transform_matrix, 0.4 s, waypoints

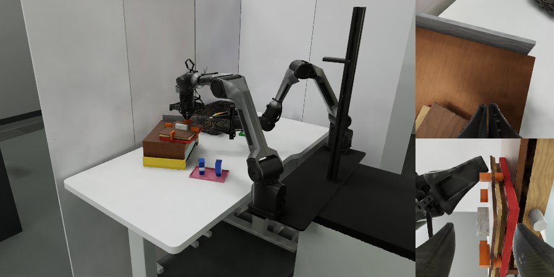R 393 49 145, 78 62 0, 0 0 -100, 45. L 505 98 155, 37 -40 -84, -72 -70 1, 0. Camera -441 1112 636, 59 -71 -38, -77 -64 1
right matrix: 0.622 0.002 0.783 0.393 -0.783 0.001 0.622 0.049 0.001 -1.000 0.002 0.145; gripper: 0.045
left matrix: 0.594 -0.715 0.369 0.505 -0.596 -0.699 -0.395 0.098 0.540 0.015 -0.841 0.155; gripper: 0.000

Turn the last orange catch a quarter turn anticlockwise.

right matrix: 0.622 0.002 0.783 0.393 -0.783 0.002 0.622 0.049 0.000 -1.000 0.003 0.145; gripper: 0.046
left matrix: 0.573 -0.727 0.377 0.503 -0.609 -0.686 -0.398 0.114 0.548 -0.002 -0.836 0.153
